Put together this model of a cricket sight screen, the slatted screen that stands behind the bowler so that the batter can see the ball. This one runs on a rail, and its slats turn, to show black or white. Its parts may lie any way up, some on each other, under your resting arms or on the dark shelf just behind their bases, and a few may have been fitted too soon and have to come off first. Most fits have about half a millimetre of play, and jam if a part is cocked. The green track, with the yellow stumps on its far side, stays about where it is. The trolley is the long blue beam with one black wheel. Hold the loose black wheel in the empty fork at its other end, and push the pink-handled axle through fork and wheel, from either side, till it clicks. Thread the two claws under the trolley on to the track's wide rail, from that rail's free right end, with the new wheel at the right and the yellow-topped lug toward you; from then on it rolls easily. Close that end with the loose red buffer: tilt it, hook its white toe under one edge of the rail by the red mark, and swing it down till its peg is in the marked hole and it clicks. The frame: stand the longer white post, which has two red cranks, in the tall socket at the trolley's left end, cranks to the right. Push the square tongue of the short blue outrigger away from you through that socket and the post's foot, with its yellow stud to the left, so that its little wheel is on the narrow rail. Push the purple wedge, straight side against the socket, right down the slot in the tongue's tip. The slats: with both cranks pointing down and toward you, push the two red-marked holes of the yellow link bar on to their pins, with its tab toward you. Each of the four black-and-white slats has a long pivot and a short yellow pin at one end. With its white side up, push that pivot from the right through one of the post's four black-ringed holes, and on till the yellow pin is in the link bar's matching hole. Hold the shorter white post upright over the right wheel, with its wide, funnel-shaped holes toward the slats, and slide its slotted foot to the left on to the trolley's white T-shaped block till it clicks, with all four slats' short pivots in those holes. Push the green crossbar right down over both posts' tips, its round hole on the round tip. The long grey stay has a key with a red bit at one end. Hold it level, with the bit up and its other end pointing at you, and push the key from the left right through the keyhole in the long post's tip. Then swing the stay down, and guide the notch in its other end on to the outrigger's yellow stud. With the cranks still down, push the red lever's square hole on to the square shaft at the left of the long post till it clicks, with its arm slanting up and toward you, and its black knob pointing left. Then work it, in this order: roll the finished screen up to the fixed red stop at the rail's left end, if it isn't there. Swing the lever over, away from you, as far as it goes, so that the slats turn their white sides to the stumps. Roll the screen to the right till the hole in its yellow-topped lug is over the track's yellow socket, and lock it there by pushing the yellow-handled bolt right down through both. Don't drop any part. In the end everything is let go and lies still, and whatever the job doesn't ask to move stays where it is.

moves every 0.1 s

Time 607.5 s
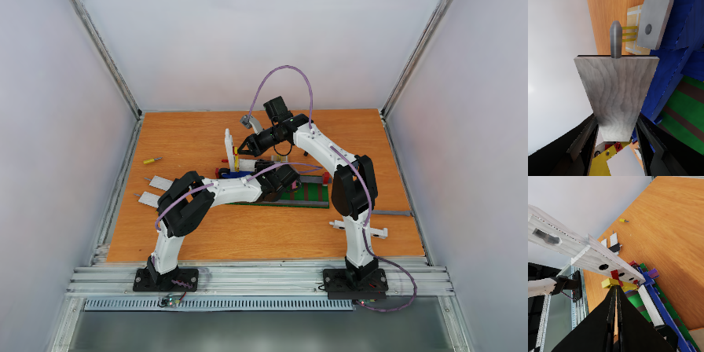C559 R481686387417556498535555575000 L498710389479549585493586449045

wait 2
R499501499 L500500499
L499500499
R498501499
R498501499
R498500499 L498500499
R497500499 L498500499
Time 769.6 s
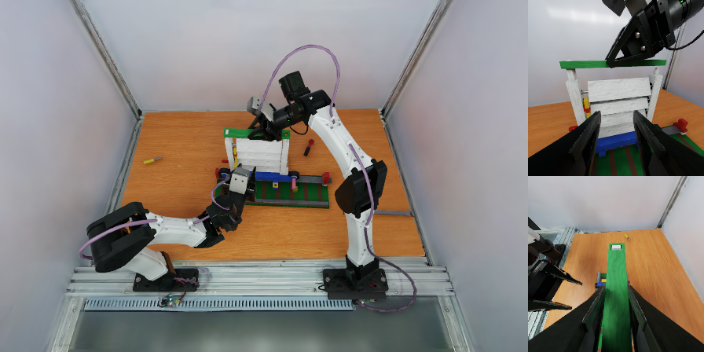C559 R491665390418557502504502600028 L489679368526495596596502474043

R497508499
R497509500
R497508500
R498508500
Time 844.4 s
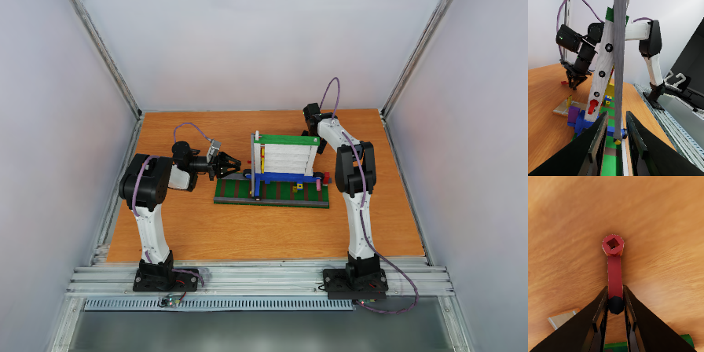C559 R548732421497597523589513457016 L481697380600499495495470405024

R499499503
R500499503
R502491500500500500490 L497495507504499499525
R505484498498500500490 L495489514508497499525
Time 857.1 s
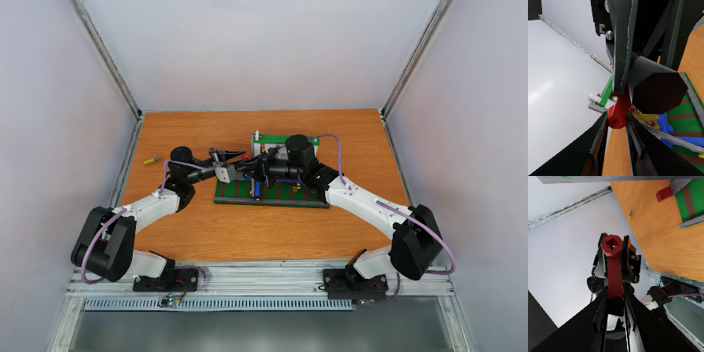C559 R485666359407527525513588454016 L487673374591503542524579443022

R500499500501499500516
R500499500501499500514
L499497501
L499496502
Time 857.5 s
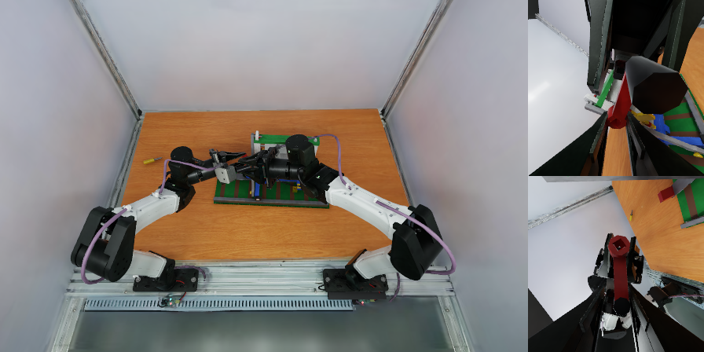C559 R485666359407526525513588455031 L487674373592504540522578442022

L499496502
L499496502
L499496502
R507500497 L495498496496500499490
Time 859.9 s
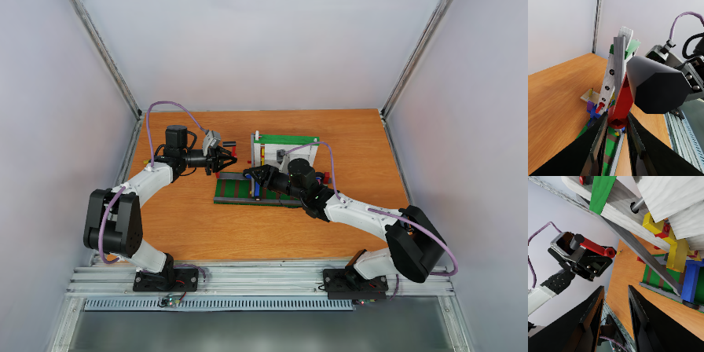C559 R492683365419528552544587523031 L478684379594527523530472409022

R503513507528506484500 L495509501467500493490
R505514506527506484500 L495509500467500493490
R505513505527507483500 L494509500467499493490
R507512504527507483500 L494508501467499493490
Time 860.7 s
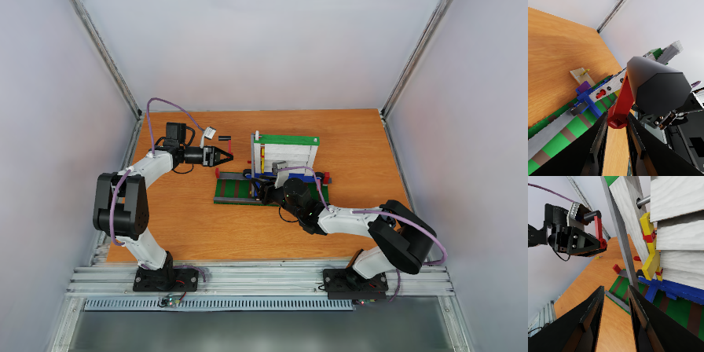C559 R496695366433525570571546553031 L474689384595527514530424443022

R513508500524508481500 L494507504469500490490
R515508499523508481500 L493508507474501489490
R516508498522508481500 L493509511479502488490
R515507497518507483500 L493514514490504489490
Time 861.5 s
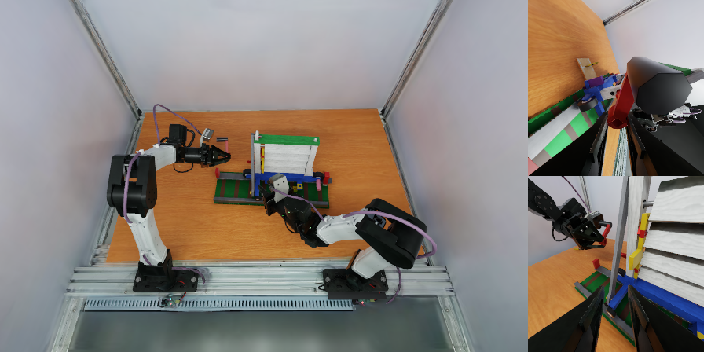C559 R502701364444521581583505556031 L471700391598520508521409464022

R506504497505503495500 L502500504522507493490
R505505496503503496500 L502500503520507494490
R504505497502503498500 L502504502522507494490
R502502498 L502505501524507495490
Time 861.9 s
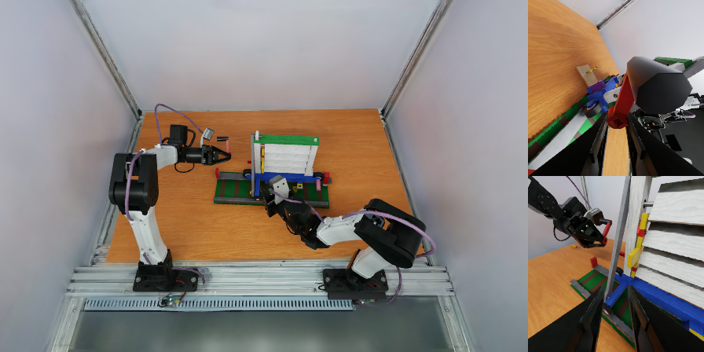C559 R503702364446520582583500555031 L471701392598517507519415451022

R502501499 L503503500529507495490
R502502498 L504504498531508495490
R502502498 L504506496531508496490
R502502498 L504509493530508496490
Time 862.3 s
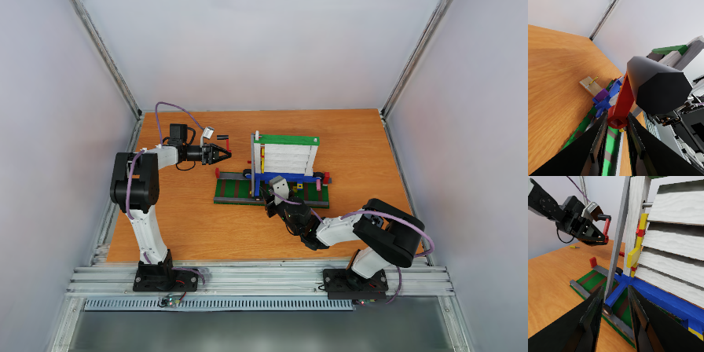C559 R503702363447520582584499554031 L471700395599515508516435426022

L504511492529508496490
L504511490529508496490
L504509491522507496490
L504508490514506497490
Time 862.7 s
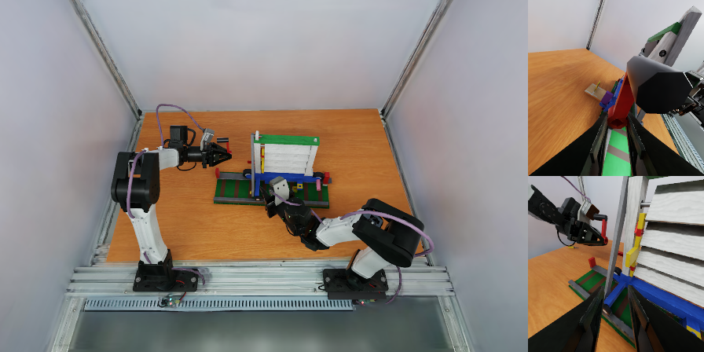C559 R503702364448519583585499553031 L471702395599513509514453413022

L504507490507505497490
L504507489502505497490
L503507489500505497490
L503508489499505497490
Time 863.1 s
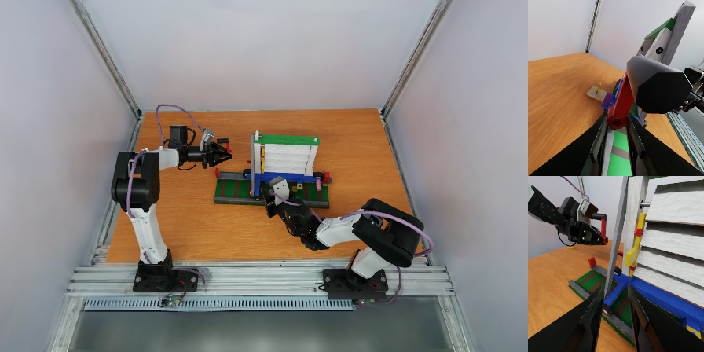C559 R503702363448519583585499553031 L472702395599512508512461409022

L503508490498504497490
L502506492497503498490
L501503494497501499490
hold
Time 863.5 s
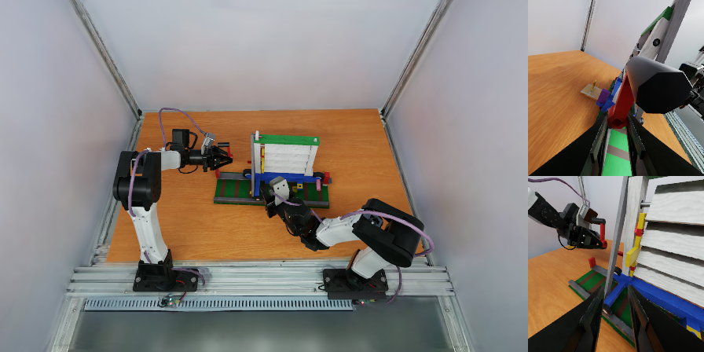C559 R503702363448519583585499553031 L472704393599510504508459409022

hold
L500498501
L500497502
L500497502
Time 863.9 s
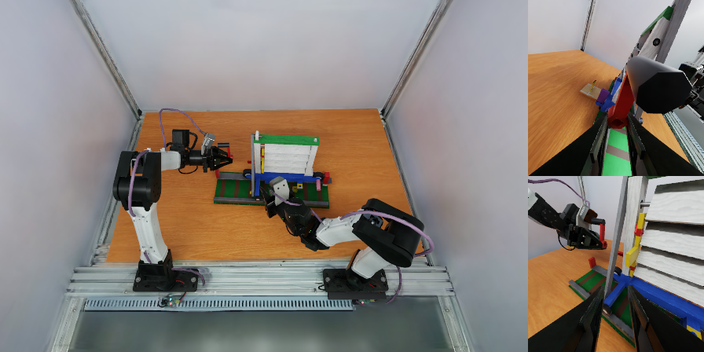C559 R503702363448519583585500553031 L472704393599510504508458410022

L500497501
L500498501
hold
L500498501
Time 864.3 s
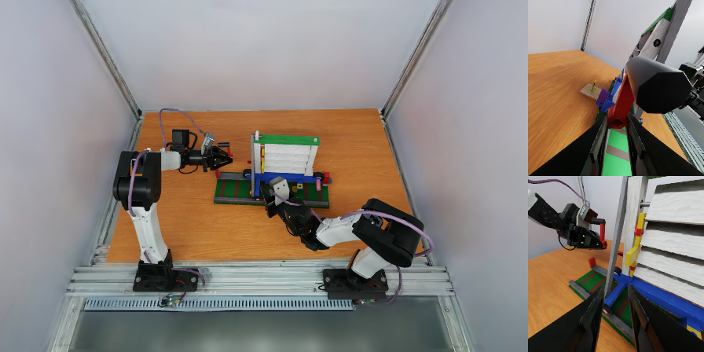C559 R503702363448519583585500553031 L472704393599510505508457410022

hold
L501499500509501500490
L502500500518502500490
L503500499525502500490
L504501498529503500490
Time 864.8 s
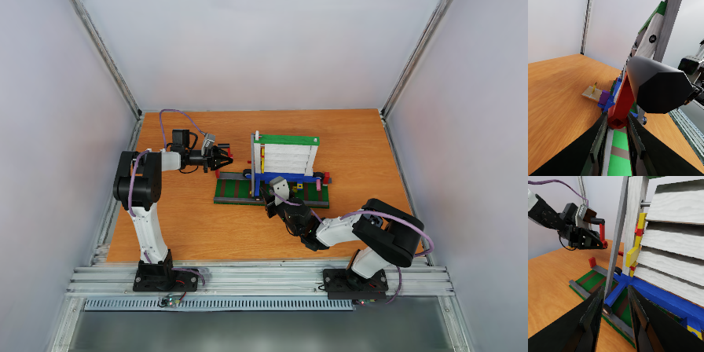C559 R503702363448519583585500553031 L473704392599509504507468405022

L504501498531503500490
L504498500533503500490
L504498499534503499490
L504499498534503499490
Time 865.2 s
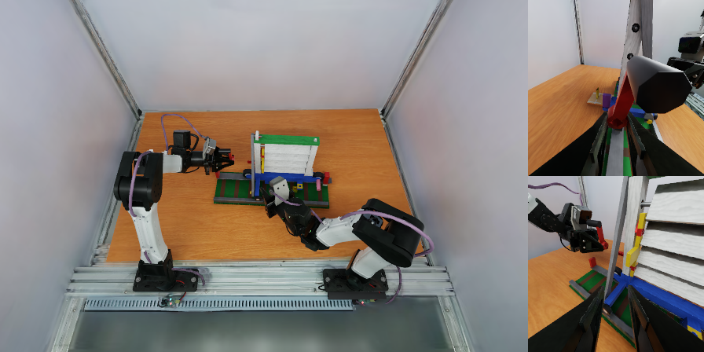C559 R503702363448519583585500553031 L474705392600508504505491400022

L504498498534503499490
L504497499534503500490
L504497498534503500490
L503497497534503500490
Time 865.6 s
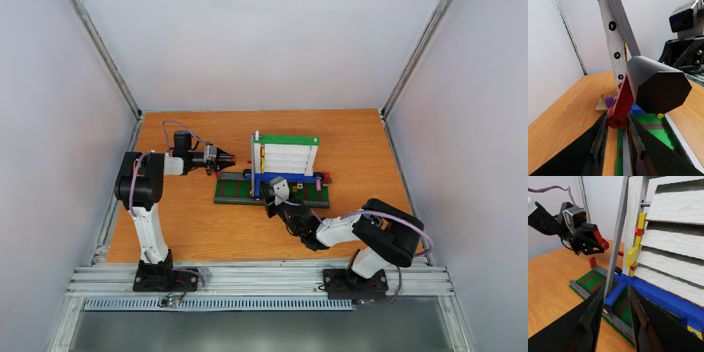C559 R503702363448519583585500553031 L475705391600507503502524403022

L503497496534503499490
L503496496534502499490
L504495496533502499490
L504494496533502499490
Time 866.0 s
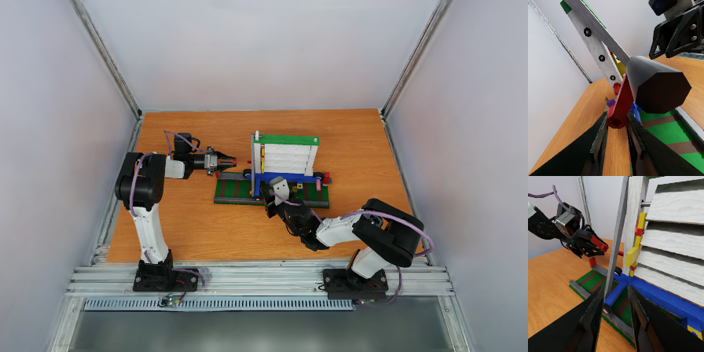C559 R503702363448519583585500553031 L476705389600506503499549413022

L504493497530502499490
L503493498527502499490
L503494499522501500490
L504494501518500500490
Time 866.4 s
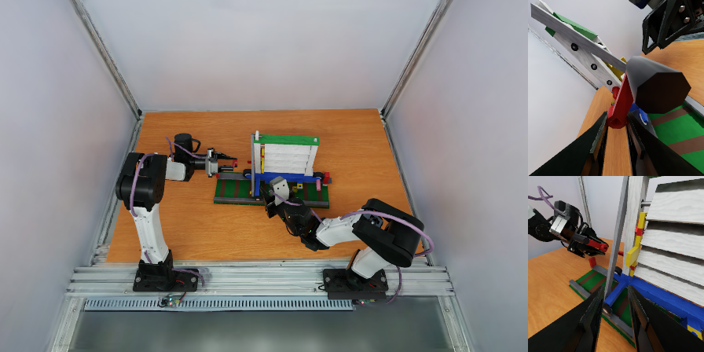C559 R503702363448519583585500553031 L477704389600505502498567426022

L507497502512500500490
L509499504508499500490
L509501506505499500490
L508505507
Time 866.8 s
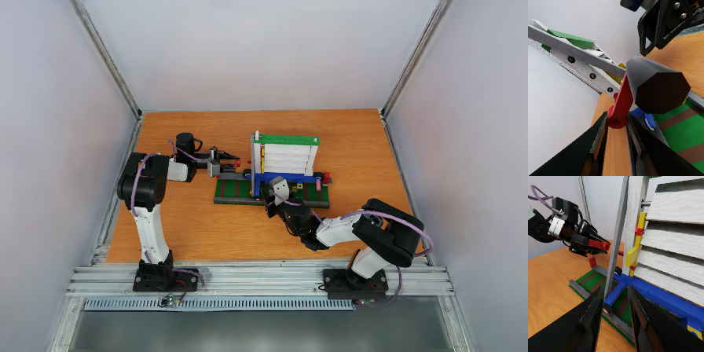C559 R503702363448519583585500553031 L480702388600504500497575434022

L507510509499497501490
L507513510497497501490
L508515510496497502490
L507513510497497502490
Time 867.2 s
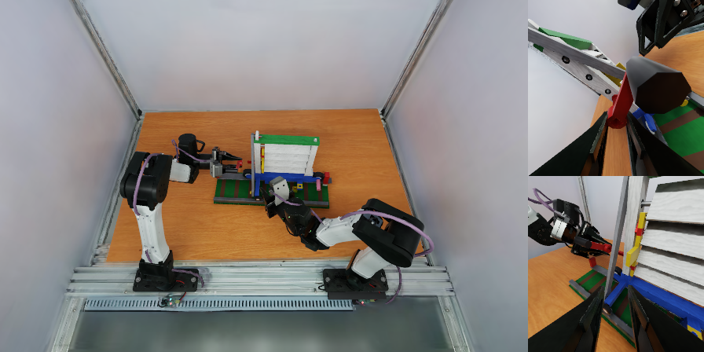C559 R503702363448519583585500553031 L481703388600504499497575434022

L504509511498496502490
L502508512498496501490
L501508512498496501490
L501507512498496501490
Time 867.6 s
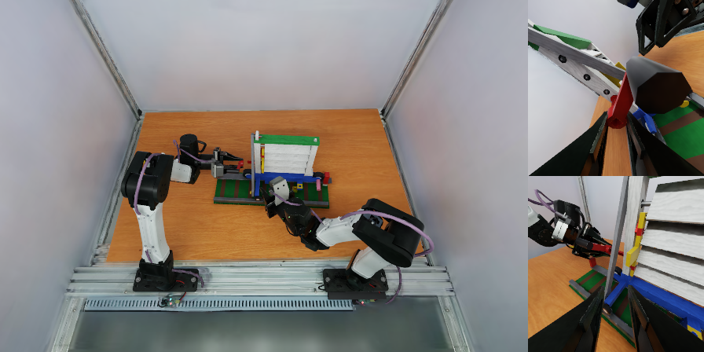C559 R503702363448519583585500553031 L482704388600504499497574433022

L501507511498496501490
L501505510499497501490
L500502507
L500500504
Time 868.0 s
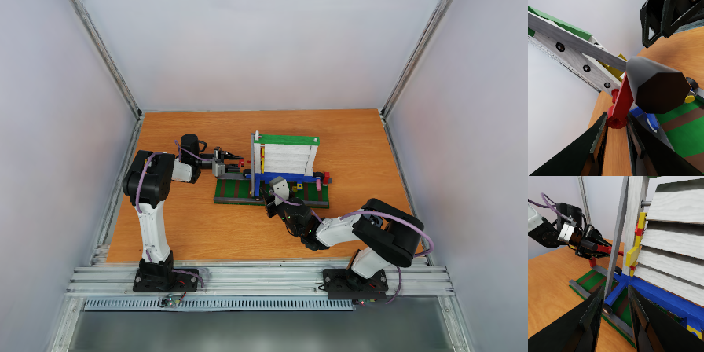C559 R503702363448519583585500553031 L482706390600505502498574433022

hold
hold
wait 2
L500500499
L501499499
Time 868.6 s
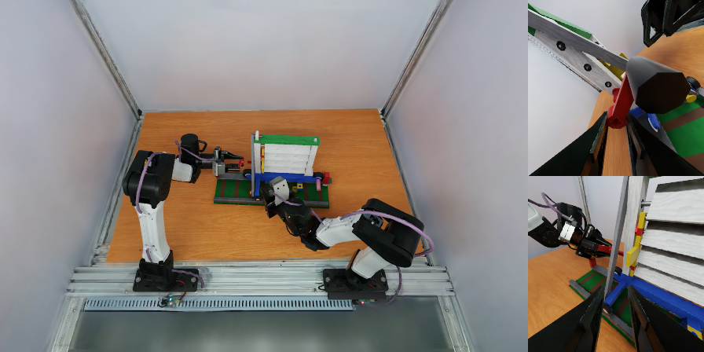C559 R503702363448519583585500553031 L482706391600505502498574432022

L502499499
L502499499
L503499499500501499490
L503498499
L504498499
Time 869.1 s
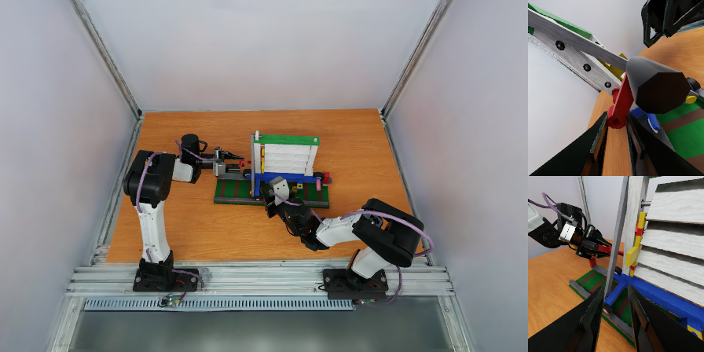C559 R503702363448519583585500553031 L483706391600505502498573432022

L504498499
L504498499
L503498499
L503499500500500498490
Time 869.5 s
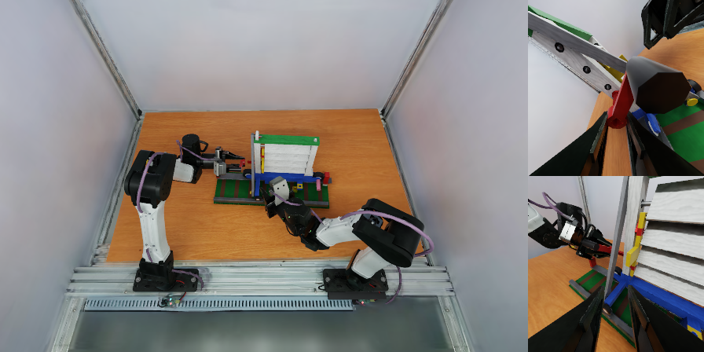C559 R503702363448519583585500553031 L484705390600504501498573432022

L503499500
L503499500
L503498499
L503497498
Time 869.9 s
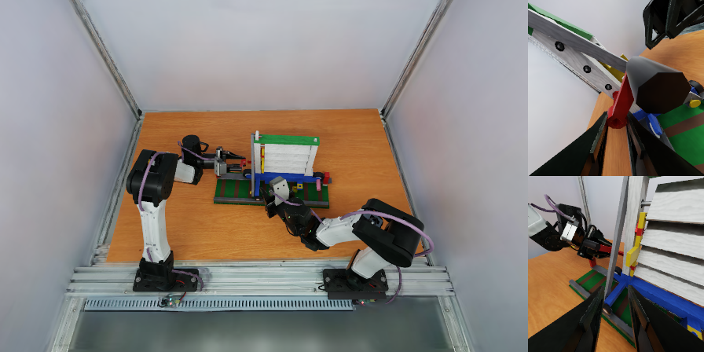C559 R503702363448519583585500553031 L484705391600503501499573431022

L503499498
L503500498
L502500498
L501501498
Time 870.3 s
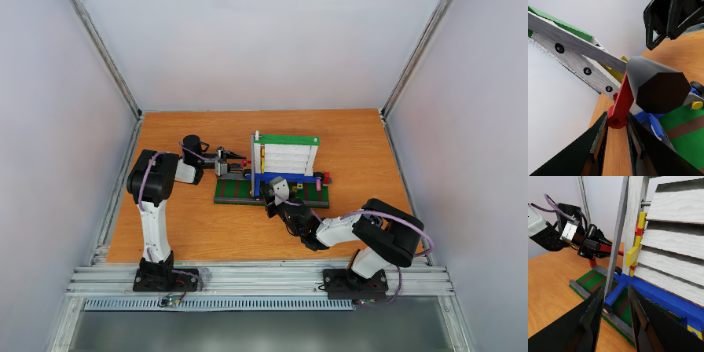C559 R503702363448519583585500553031 L485705390600503501499573432022

L501501498
L501501498
L501502498
L500502498
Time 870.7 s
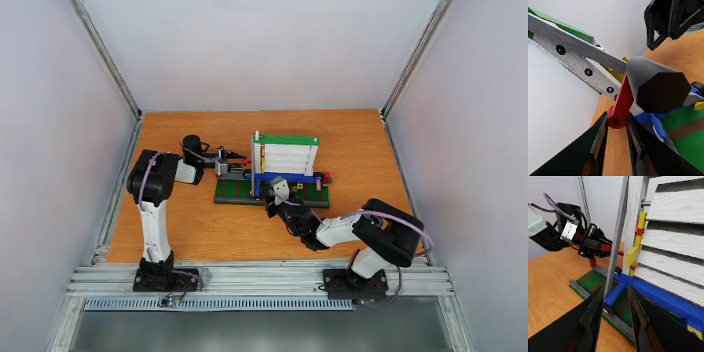C559 R503702363448519583585500553031 L485704391600502501499574432022

L500503498
L499503498
L499503498
L500502499
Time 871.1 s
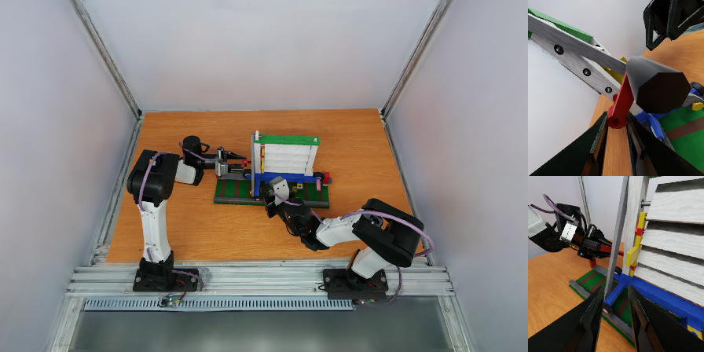C559 R503702363448519583585500553031 L485705390600502501499573432022

hold
hold
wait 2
L501500500499501499490
L501499500
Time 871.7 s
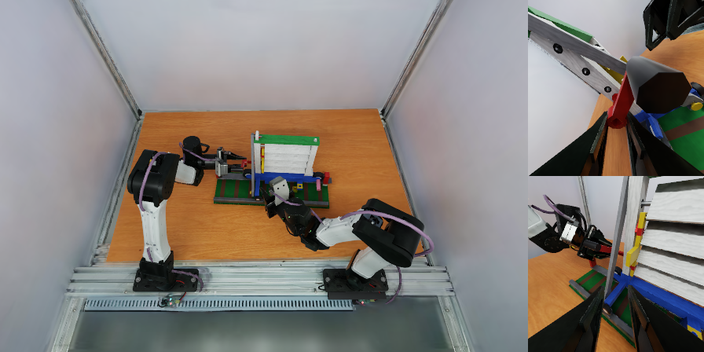C559 R503702363448519583585500553031 L485705390600502502499573431022

L502499501498501499490
L503497501
L505496500
L507497501
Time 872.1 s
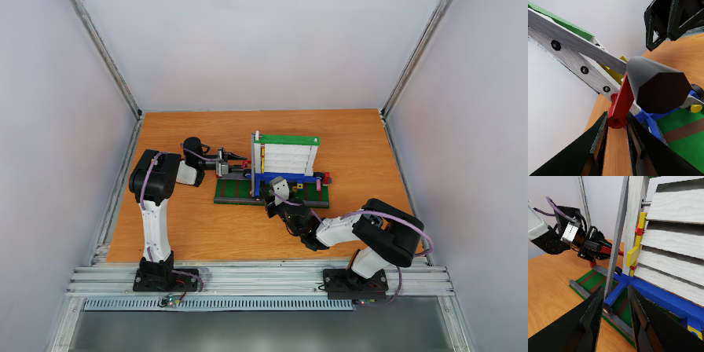C559 R503702363448519583585500553031 L486706390600502501499571429022

L508497501
L509497502
L511498501
L513498500
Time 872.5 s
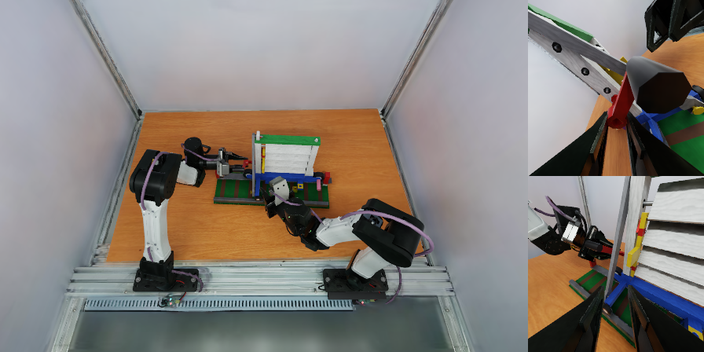C559 R503702363448519583585500553031 L487705390600502501500572430022

L512499500
L509500501
L505500501
L503500502
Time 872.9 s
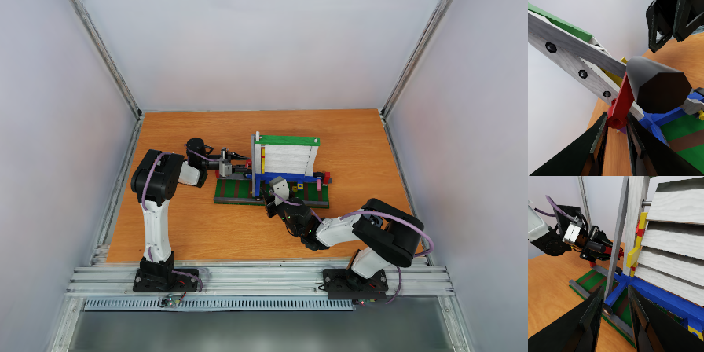C559 R503702363448519583585500553031 L489705390600502502500572431022

L503500501
L503500501
L503500501
L502500501
hold
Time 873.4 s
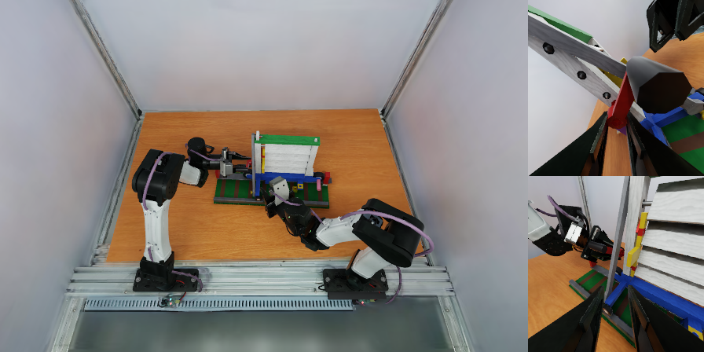C559 R503702363448519583585500553031 L490705390600501501500572431022

hold
hold
hold
hold
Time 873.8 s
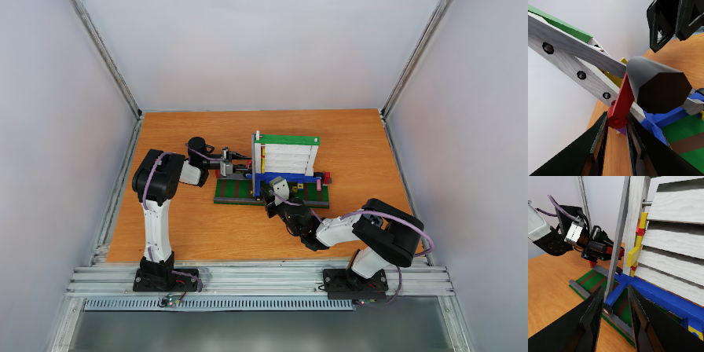C559 R503702363448519583585500553031 L490705390600502500499572430022

L502500500
L504500500
L506500500
L508499500
L509499500
L508500501
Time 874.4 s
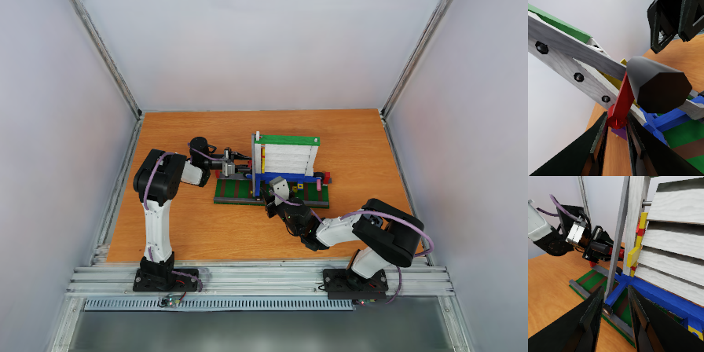C559 R503702363448519583585500553031 L492705389600502500499571430022

L507500501
L506499501
L507500500
L509500499
L509499499
L509499499
L508499499
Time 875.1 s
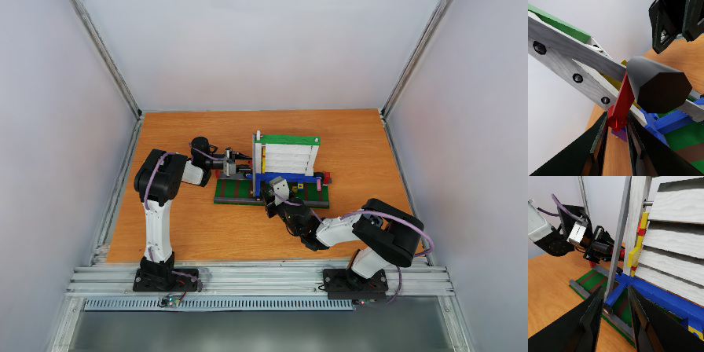C559 R503702363448519583585500553031 L492705390600502500499571430022

L508499499
L509499499
L508499499
L508500499
L508500498
L508499498
L508500498
L508500498
L508499498
L508499498
L509499498
L510500498
L511499498
L512499498
L512499497
L512499497
L512499497
L512499497
L512499497
L512499497
L512499497
L512499497
L512499497
L512499497
L512499497
L512499497
L512499497
L509500498
L507500499
L506500499
L505500499
L504500498501500500490
L502500499
L501500499
L500500499
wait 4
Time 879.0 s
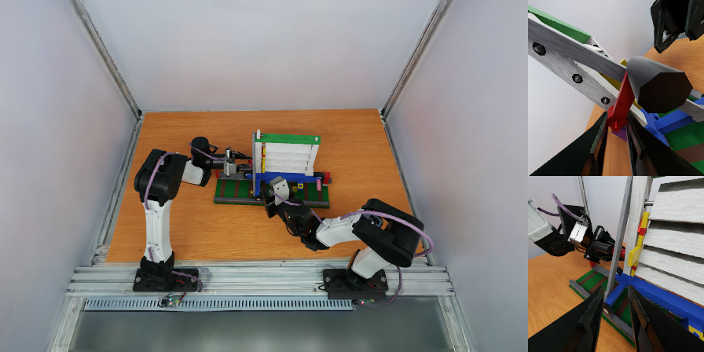C559 R503702363448520583585500553031 L493705390600502501499571429022

L500500499500500500519
L500500499500500500519
L500500499500500500516
L496500501
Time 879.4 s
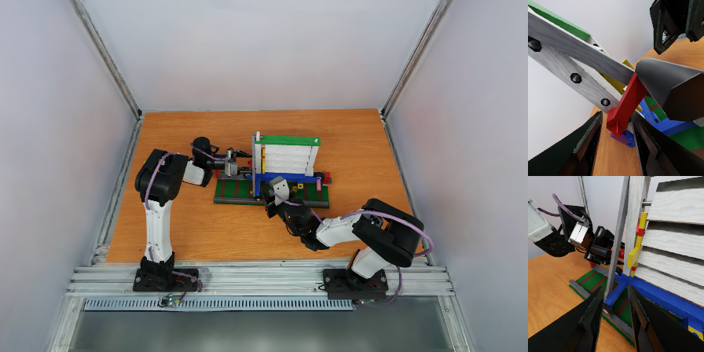C559 R503702363448520583585500553031 L494705389600502500499571429039

L496500501
L496500501
L496500501
L496500501
L489500500
L483501499501501500500
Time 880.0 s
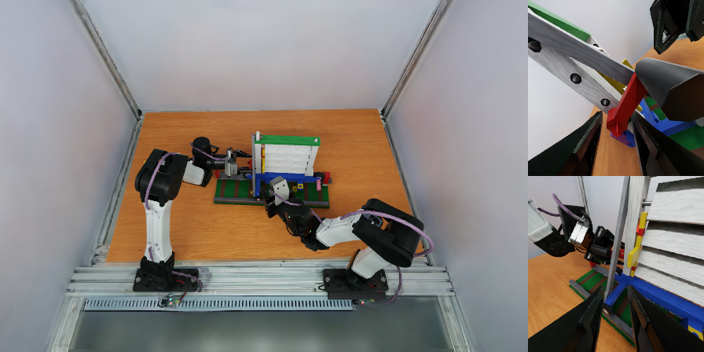C559 R503702363448520583585500553031 L494705390600502500499571429039

L478501498
L473501498
L471501498500501500500
L473500498499501500500
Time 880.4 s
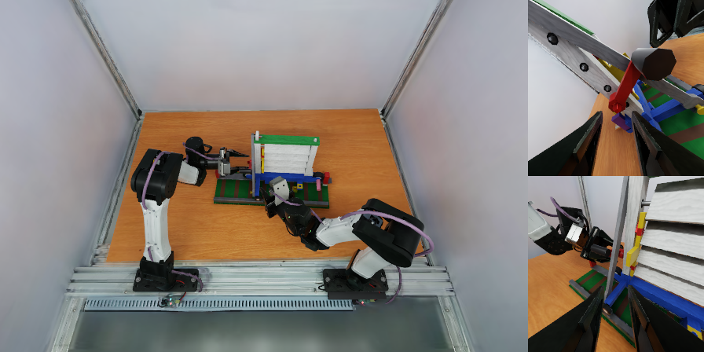C559 R503702363448520583585500553031 L486707391600502502500570428039

L479496500499501501500
L484493502500500501500
L488488506500498501500
L490481511502496502500
